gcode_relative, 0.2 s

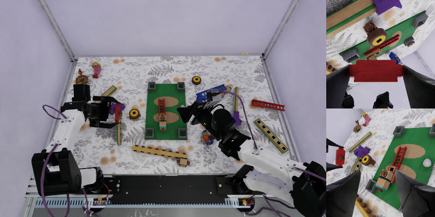R 269 -67 206, 81 57 -11, 44 -73 -52, 56. L 290 232 126, 43 -35 -83, 87 -7 49, 83. Camera -169 11 944, 51 1 -86, 1 -100 -1

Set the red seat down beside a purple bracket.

T1 G91 G1 X1.4 Y-26.1 Z1.0 A-2.8 B1.3 C-2.2 S56.4
T2 G91 G1 X-2.0 Y12.5 Z-7.5 A-0.1 B3.3 C3.5 S42.7
